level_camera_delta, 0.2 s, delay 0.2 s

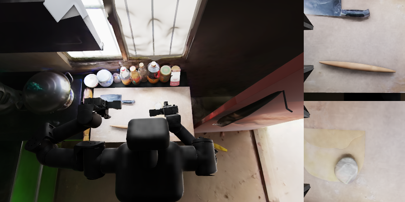R 90 1144 270, -3 98 20, -13 -21 97, 95. L -292 1006 234, 10 100 0, 3 0 -100, 56. Camera 1264, -1 96 29, 100 1 0

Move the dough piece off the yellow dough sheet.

R473518536493481495499 L500500500500500500499
